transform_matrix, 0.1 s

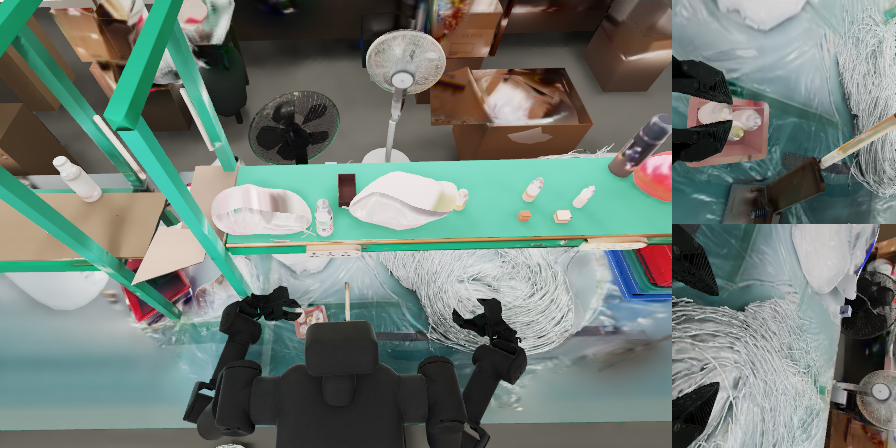R 379 -460 230, 76 27 -59, 35 -94 2, 95. L 382 162 158, 18 -61 -77, -96 -27 -1, 20. Camera -106 -13 1591, 53 2 -85, -1 -100 -2
right matrix: 0.548 0.353 0.758 0.379 0.225 -0.935 0.272 -0.460 0.805 0.022 -0.593 0.230; gripper: 0.095
left matrix: 0.196 -0.964 0.182 0.382 -0.742 -0.267 -0.615 0.162 0.641 -0.014 -0.767 0.158; gripper: 0.020

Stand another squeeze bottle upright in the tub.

left matrix: 0.197 -0.965 0.173 0.380 -0.741 -0.263 -0.618 0.160 0.642 -0.006 -0.767 0.128; gripper: 0.000
